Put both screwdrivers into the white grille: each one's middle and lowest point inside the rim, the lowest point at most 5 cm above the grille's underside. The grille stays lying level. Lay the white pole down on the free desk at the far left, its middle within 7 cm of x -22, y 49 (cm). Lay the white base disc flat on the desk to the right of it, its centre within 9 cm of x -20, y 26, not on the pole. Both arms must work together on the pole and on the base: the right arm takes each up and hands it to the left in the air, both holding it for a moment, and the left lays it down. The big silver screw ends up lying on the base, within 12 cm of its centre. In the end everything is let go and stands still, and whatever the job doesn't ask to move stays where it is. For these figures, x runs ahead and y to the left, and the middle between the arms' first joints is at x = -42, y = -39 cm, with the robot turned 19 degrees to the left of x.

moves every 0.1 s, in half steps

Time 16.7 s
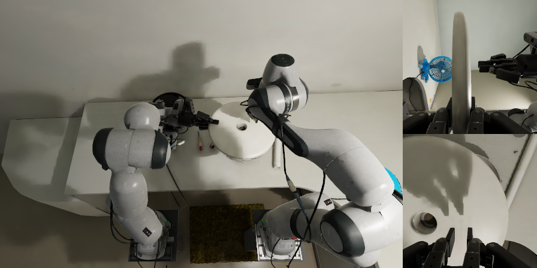C562 R561723384499600500599501513027e595649269 L514736386597491478492400503025e446656320

R596534566500512498540 L407500528500482500490
R593552562500512498540 L395502532500478500490
R581574558500512500531 L385500533500478500490
R576586552502512500522 L385500533500480500490
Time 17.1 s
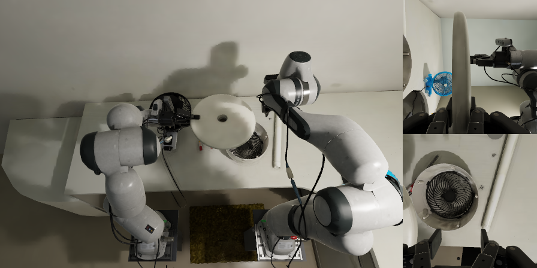C562 R580735396500600499600500503064e593647278 L491736394599492494492400502025e439655320

R565598545502510500513 L384502529502480500490
R557602540502508500500 L384504527502480500490
R552608537500508500500 L382506521500478500490
R548610533500510500500 L381504517500478500490
